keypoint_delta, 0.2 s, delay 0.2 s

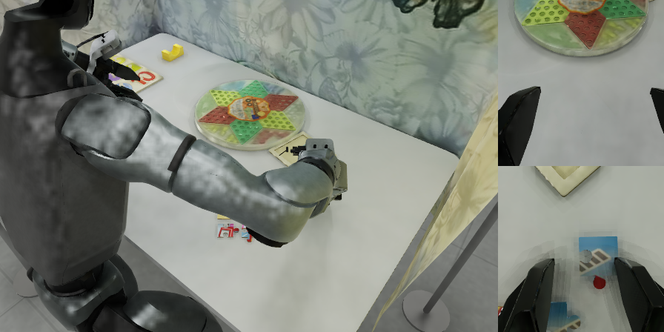R 126 564 503, 2 83 55, 100 2 -7, 42. L -242 452 707, 79 58 19, 25 -1 -97, 81. Camera 579, 0 70 72, 100 0 0

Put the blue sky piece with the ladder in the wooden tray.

R505497497501501502510499499 L500500500501500496499500504
